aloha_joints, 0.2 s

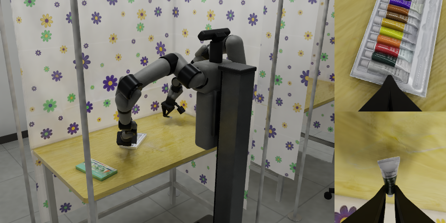R joints -75 15 -112 -53 -65 -23 -3, 516 -126 52, 34 12 -93, -37 93 -1, 11. L joints -29 80 -71 -110 46 1 -4, 346 260 25, 51 -40 -76, -62 -78 -2, 0. Camera -1088 1146 823, 73 -59 -34, -63 -78 0
[-0.509, 1.398, -1.231, -1.916, 0.807, 0.014, -0.061, 0.00, -1.317, 0.254, -1.948, -0.927, -1.132, -0.399, -0.056, 0.12]

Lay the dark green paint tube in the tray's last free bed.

[-0.507, 1.399, -1.234, -1.916, 0.811, 0.022, -0.066, 0.00, -1.339, 0.176, -1.925, -0.996, -1.088, -0.401, -0.150, 0.00]
